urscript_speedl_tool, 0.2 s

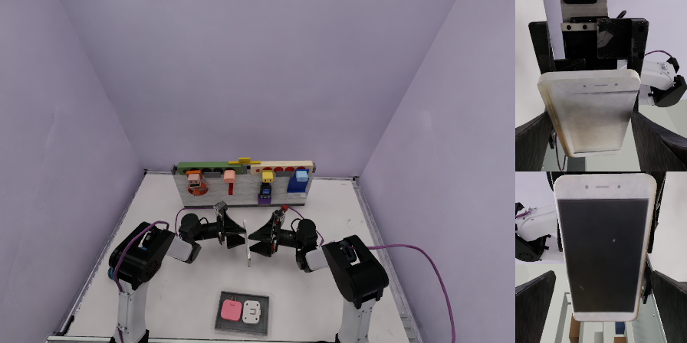R 3 726 356, -98 0 18, 0 100 -1, 86. L -30 730 381, 99 -6 14, -6 -100 0, 72. Camera 880, 2 72 69, 100 -3 0

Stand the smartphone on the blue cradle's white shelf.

speedl(in_tool([0.000, -0.006, 0.003, 0.00, 0.00, 0.00]), a=5) # right
rq_move(0) # right
speedl(in_tool([0.000, 0.000, 0.000, 0.00, 0.00, 0.00]), a=5) # left
rq_move(166) # left
